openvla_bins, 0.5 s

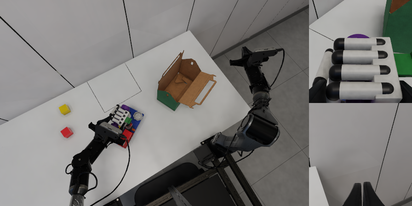R 422 -252 883, -5 -85 52, 99 -10 -8, 0. L -167 83 814, 39 -59 70, 89 44 -13, 63. Camera 1038, 0 -31 -95

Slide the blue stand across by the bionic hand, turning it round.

86 149 124 120 107 143 38 128 130 127 128 128 127 215
